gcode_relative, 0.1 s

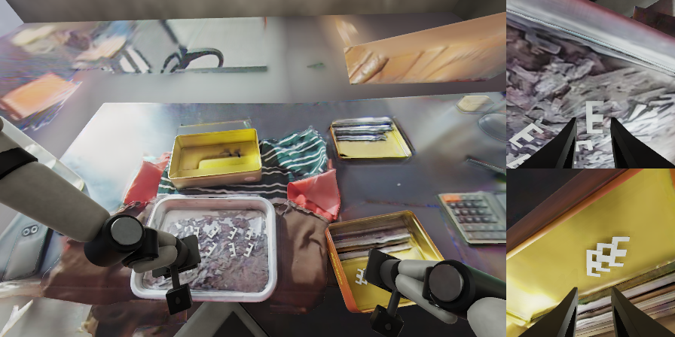R 531 -156 43, 24 7 -97, -29 96 0, 28. L 232 207 27, 0 0 -100, -87 49 0, 29. Base. Camera 280 -4 590, 42 41 -81, 67 -74 -3

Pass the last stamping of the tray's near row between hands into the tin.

T1 G91 G1 X0.0 Y0.0 Z0.0 A0.0 B0.0 C0.0 S29.4
T2 G91 G1 X0.7 Y0.8 Z-1.1 A0.1 B-0.1 C0.1 S28.8
